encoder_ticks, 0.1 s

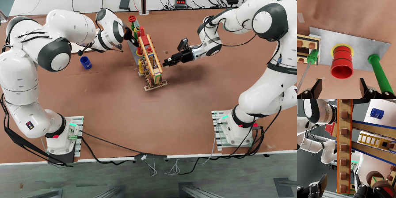R joints 7 26 13 -135 88 95 -85, 330 -112 190, -31 95 1, 23 9 -97, 56. L joints -51 29 12 -111 -54 163 -115, 556 61 135, 26 -43 -87, 85 52 0, 73. Camera -257 11 1030, 39 -1 -92, -5 -100 -1
2122,2343,2201,513,3048,3133,1080,56,1468,2378,2180,786,1430,3899,743,73

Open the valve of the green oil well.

2141,2341,2218,510,3091,3167,1079,56,1468,2378,2180,786,1430,3899,743,73
